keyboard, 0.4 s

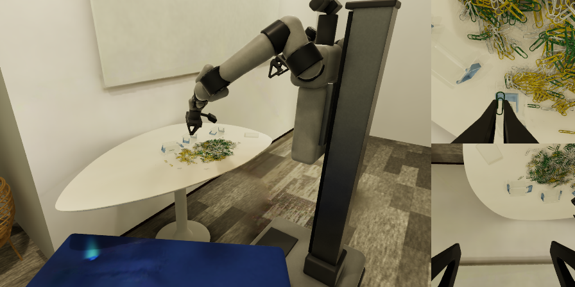R 286 180 1329, -45 82 34, -59 1 -81, 90. L -118 449 1245, -19 96 22, 21 26 -94, 7. Camera 540, 0 38 93, 100 0 0

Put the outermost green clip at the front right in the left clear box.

L> a45 f1 s10 i2 q7 j2 x1
